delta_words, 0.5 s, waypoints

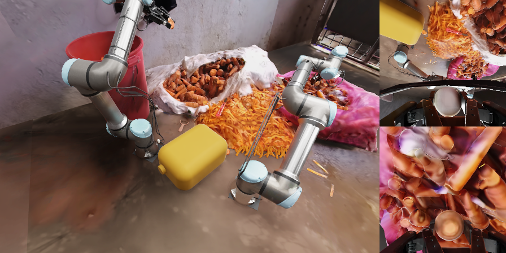R 915 749 1199, 15 91 40, -88 30 -37, 53. L -96 312 1040, 82 53 -24, 28 0 96, 48. Camera 980, 0 71 70, 100 0 0

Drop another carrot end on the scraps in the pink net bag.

R right 27 down 12 near 15 tipaway 0 close 40 L right 0 tipaway 0 close 40
